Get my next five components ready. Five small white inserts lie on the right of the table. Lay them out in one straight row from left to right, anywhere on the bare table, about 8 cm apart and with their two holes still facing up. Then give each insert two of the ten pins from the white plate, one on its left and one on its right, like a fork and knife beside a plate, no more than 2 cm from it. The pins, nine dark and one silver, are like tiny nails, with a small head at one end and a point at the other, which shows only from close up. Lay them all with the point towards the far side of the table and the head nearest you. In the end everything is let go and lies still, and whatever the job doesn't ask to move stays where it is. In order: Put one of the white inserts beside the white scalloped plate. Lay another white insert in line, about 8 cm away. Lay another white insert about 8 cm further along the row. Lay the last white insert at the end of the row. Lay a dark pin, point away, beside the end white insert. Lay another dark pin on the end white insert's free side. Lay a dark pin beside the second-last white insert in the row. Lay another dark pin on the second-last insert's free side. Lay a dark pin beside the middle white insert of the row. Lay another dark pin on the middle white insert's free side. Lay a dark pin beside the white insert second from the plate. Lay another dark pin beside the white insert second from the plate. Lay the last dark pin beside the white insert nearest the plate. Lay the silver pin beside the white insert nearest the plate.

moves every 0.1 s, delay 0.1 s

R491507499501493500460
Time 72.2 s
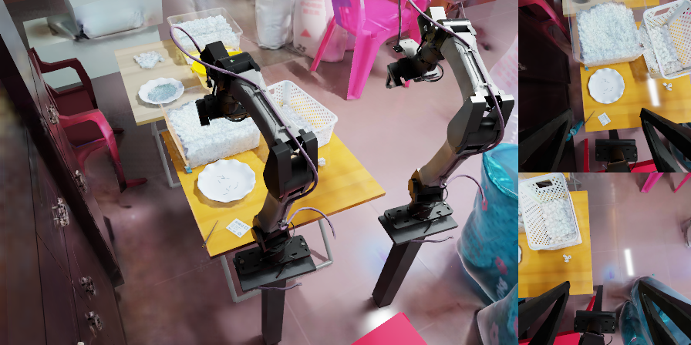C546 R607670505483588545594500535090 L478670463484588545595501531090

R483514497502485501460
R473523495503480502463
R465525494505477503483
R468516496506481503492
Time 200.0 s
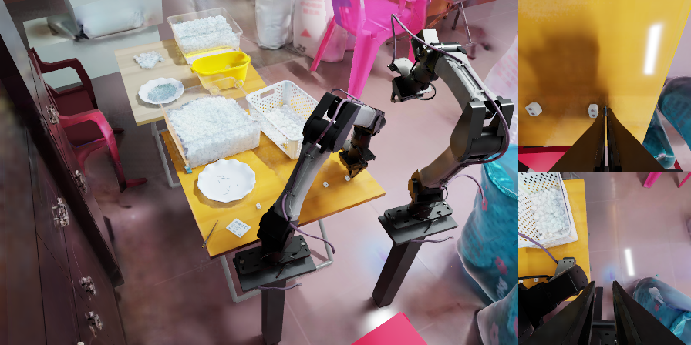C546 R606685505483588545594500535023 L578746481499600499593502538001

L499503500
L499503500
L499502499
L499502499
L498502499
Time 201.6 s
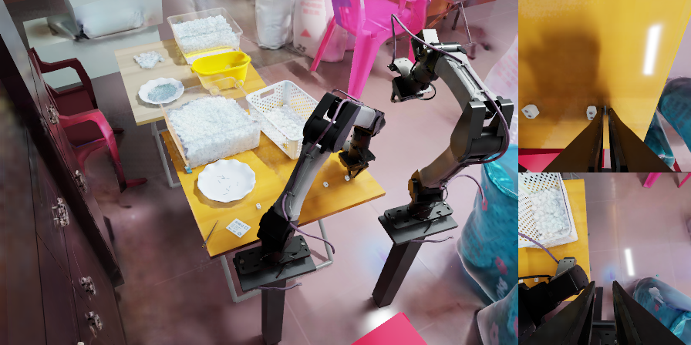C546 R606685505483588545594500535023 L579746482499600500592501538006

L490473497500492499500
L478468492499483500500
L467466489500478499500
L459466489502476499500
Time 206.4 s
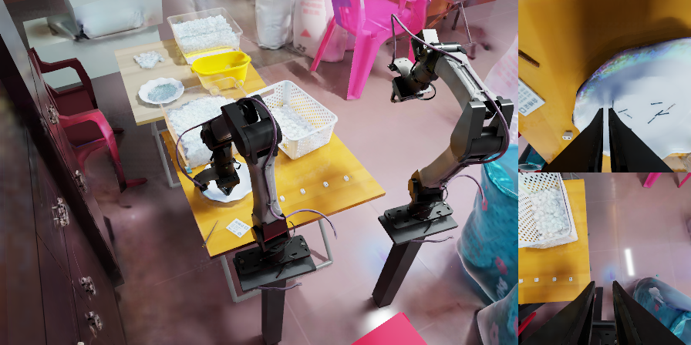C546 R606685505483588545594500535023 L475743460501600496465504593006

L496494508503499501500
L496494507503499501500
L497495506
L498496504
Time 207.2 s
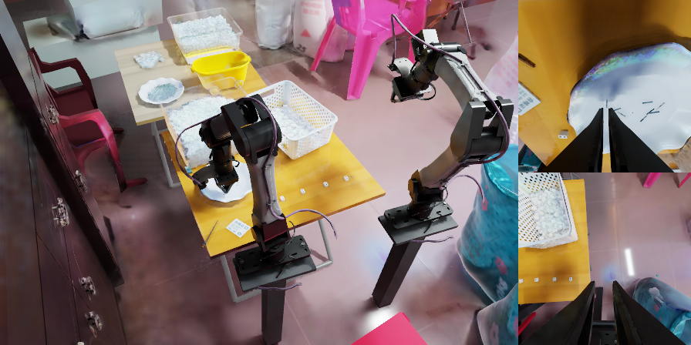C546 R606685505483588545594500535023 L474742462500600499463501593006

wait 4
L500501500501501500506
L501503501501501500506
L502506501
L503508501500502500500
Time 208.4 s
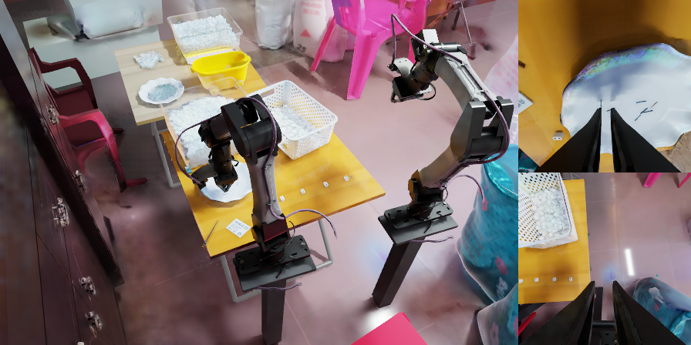C546 R606685505483588545594500535023 L473742464499600502463498593011

L505509494497502498500
L505509494497501499500
L505509494497501499500
L505508495497501499500
L503506496
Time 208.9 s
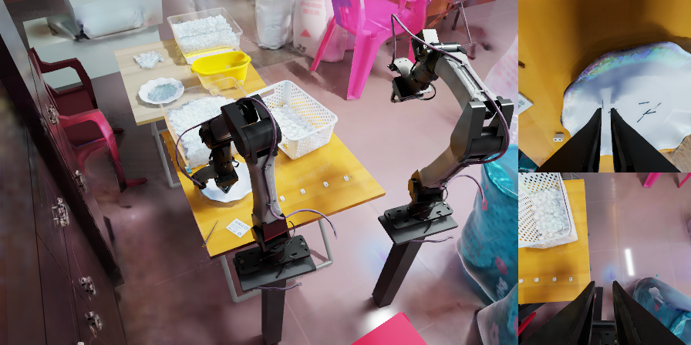C546 R606685505483588545594500535023 L474743463499600501463499593011

L502504498
L501502499
hold
hold
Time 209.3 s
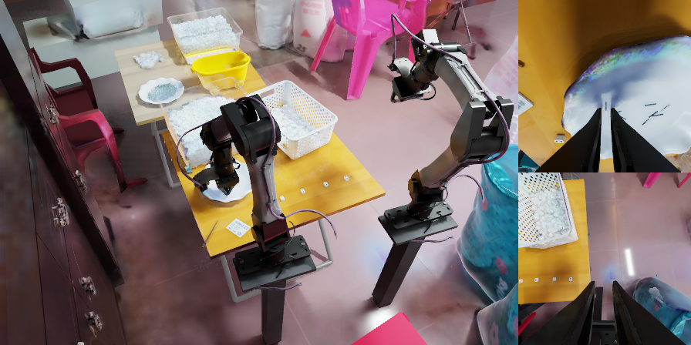C546 R606685505483588545594500535023 L475745463500600500464500593011

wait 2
L497500499
L496500498
L496501498
L497501499
L498502499
L498502499
L498503499
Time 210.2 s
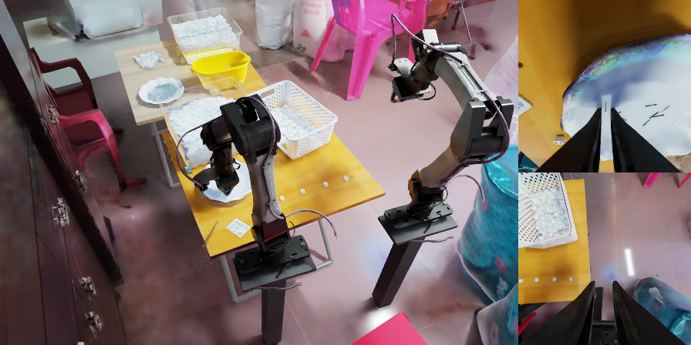C546 R606685505483588545594500535023 L475745463500600499464500593011

L498503499
L498503498
L498502498
L498502498
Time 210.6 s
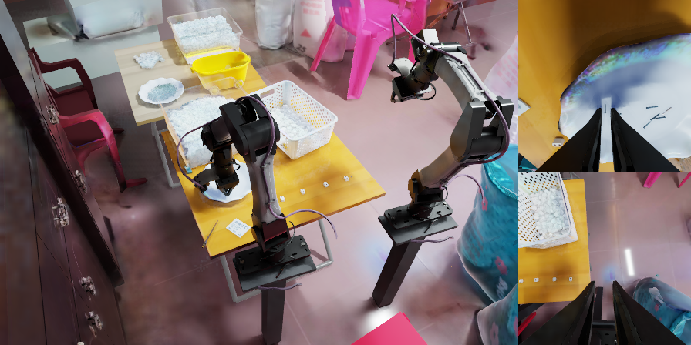C546 R606685505483588545594500535023 L475746463500600499464501593011

L498502499
L498502498
L498501498
L498501498
L498501498
L498501498500500500495
L498501498500500500495
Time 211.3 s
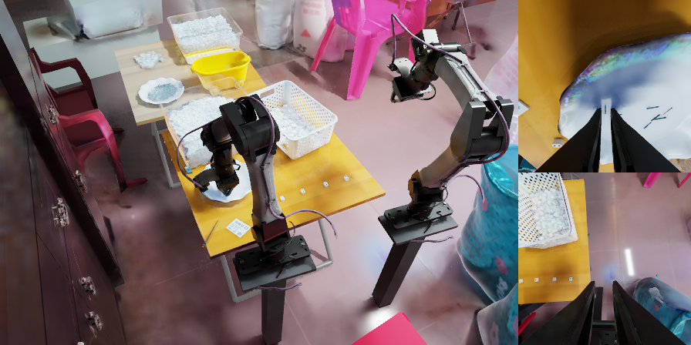C546 R606685505483588545594500535023 L474746463500600500465500594010

L499501497500499500495
L500501497
L500501498
L500501498
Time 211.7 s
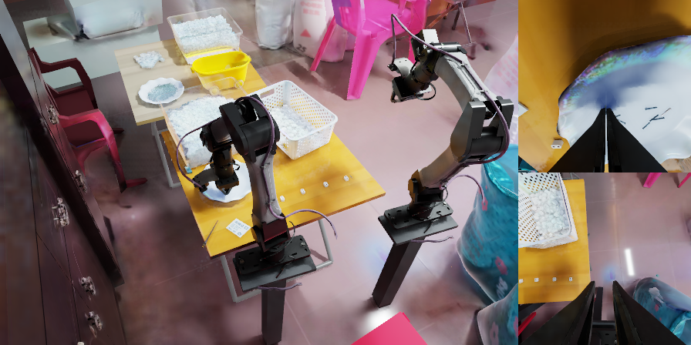C546 R606685505483588545594500535023 L474746463500600500465500594001

L500501498
L498495502501499501500
L495489506503499502500
L493482509505499502500
L491475513506499503500
L494475510505500502500
L498476508503501502500
L501481503501501501500
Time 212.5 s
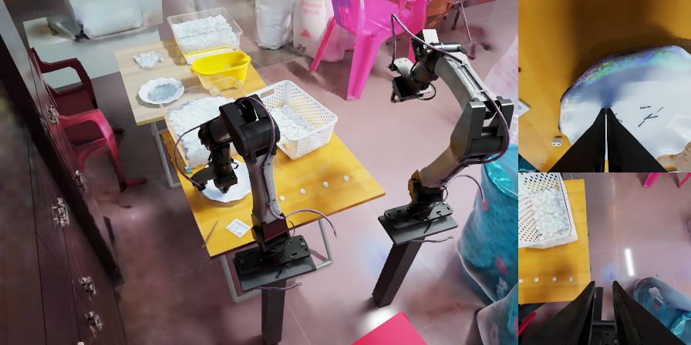C546 R606685505483588545594500535023 L473744463499600501464499593001

L503484500500500500500
L503485500500500499500
L502485501500500500500
L501485504
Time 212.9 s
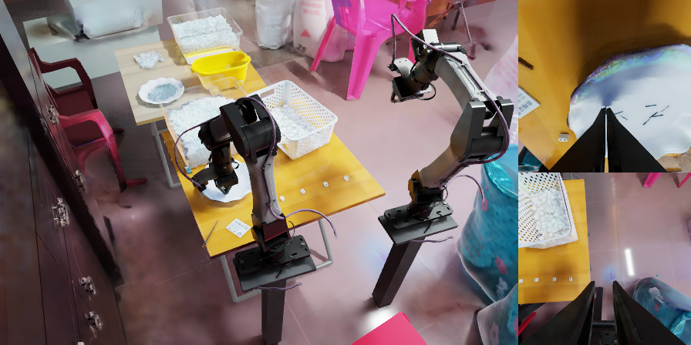C546 R606685505483588545594500535023 L474744461501600498464502593001

L499485506
L498485508503501501500
L498485509504501502500
L498485509504500502500
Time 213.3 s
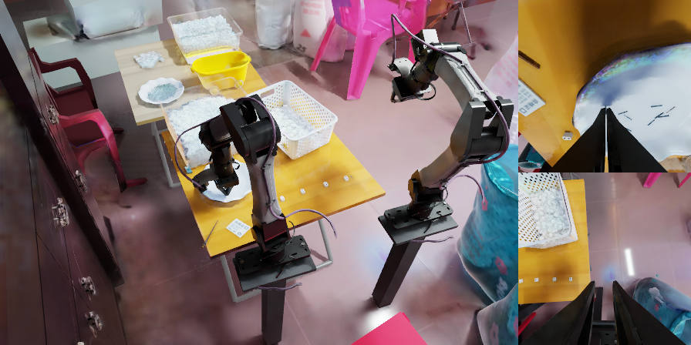C546 R606685505483588545594500535023 L475744460502600496464504593001

L498486509504500502500
L498487509504500502500
L499492506
L500497502
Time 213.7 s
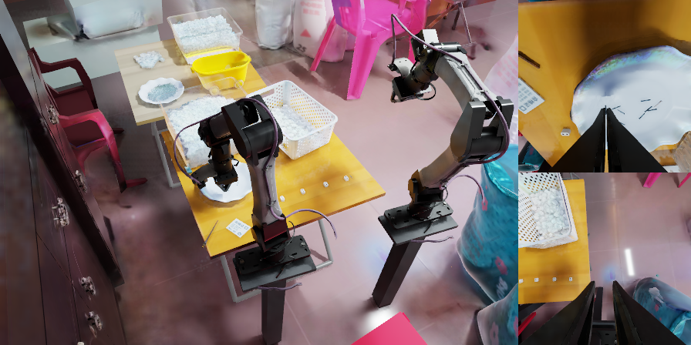C546 R606685505483588545594500535023 L474740462500600499464500593001

hold
hold
hold
hold
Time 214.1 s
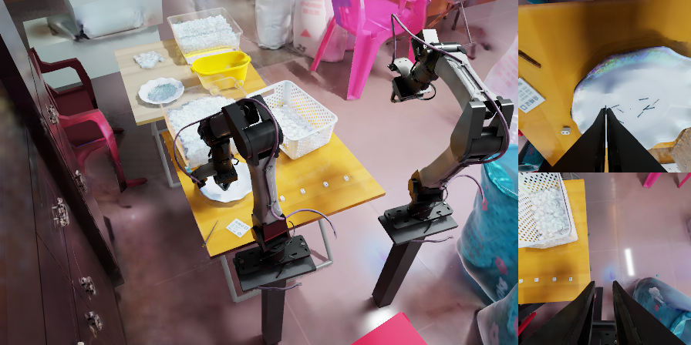C546 R606685505483588545594500535023 L474740462500600500464500593001

L510496502500509499500
L520492502500517499500
L533489502500523499500
L541489501500525499500
L533495496499519499500
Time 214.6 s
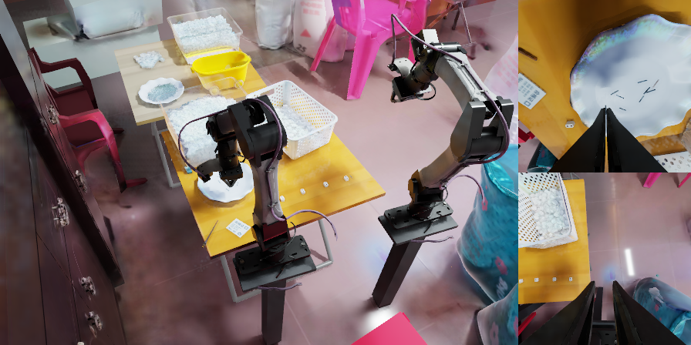C546 R606685505483588545594500535023 L480737464499600501478499598001

L535500492497517498500
L537502492497517498500
L540502493497517499500
L544501496498518499500
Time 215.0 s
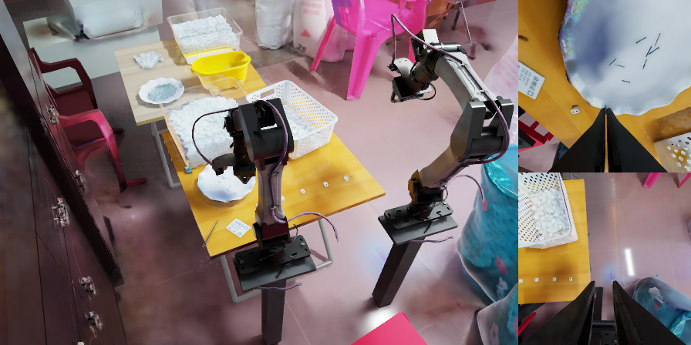C546 R606685505483588545594500535023 L492735465499600501498499600001

L543501496498517499500
L540502496498515499500
L541503496498515499500
L541503497498515499500
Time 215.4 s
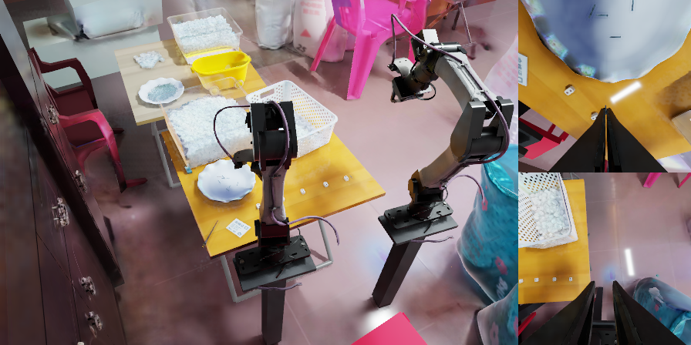C546 R606685505483588545594500535023 L506734466499600501519499598001

L540503497498514499500
L540503500498514500500
L541503503498514500500
L540503506498514500500
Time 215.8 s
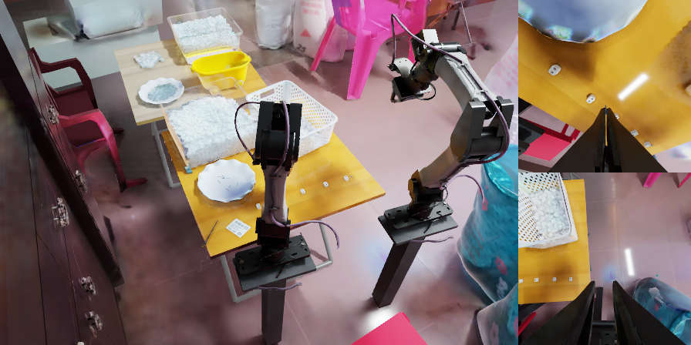C546 R606685505483588545594500535023 L520733466500600501537499593001

L539506506498514500500
L538507505497514500500
L538508505497514500500
L539508506497515500500
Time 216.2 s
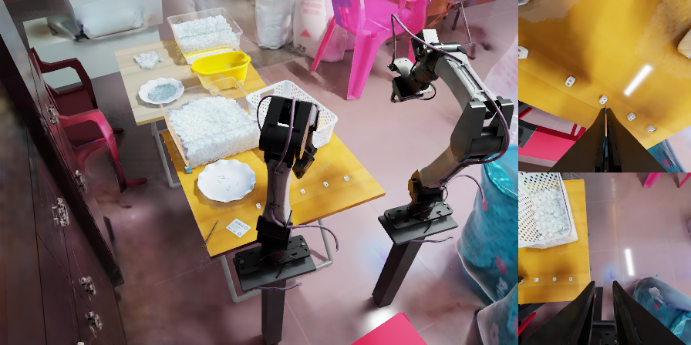C546 R606685505483588545594500535023 L534733469500600502553498585001

L540509506497516501500
L538509506497516501500
L538510506497517501500
L538511507497518501500
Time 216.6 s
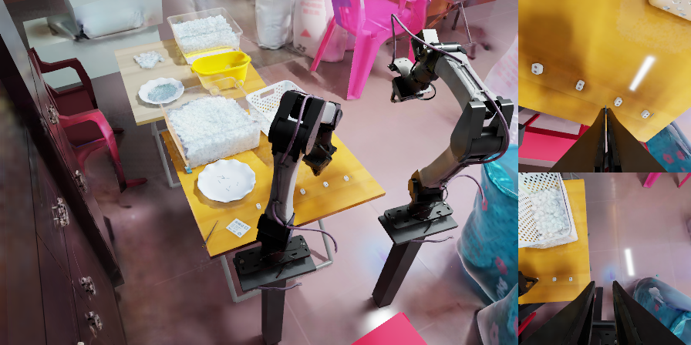C546 R606685505483588545594500535023 L548733472500600502566498575001

L534512506497518501500
L535514507497520501500
L533515506497521502500
L525514505497518502500
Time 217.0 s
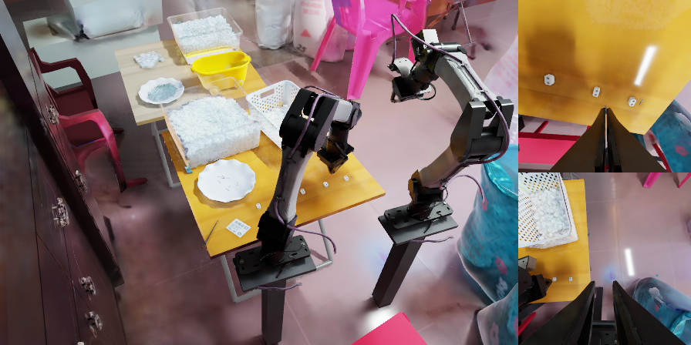C546 R606685505483588545594500535023 L561734475501600502579498561001

L521517503497519502500
L515519502497519502500
L513520502497518502500
L508522500497513502500
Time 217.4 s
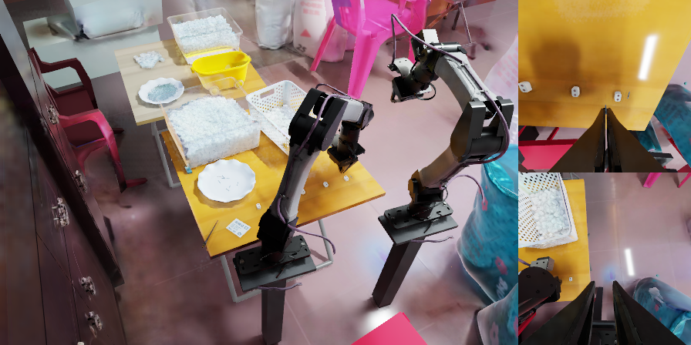C546 R606685505483588545594500535023 L569737477501600502588498547001

L504522499498508501500
L501520500498505501500
L501521501499503500500
L500523499498503501500
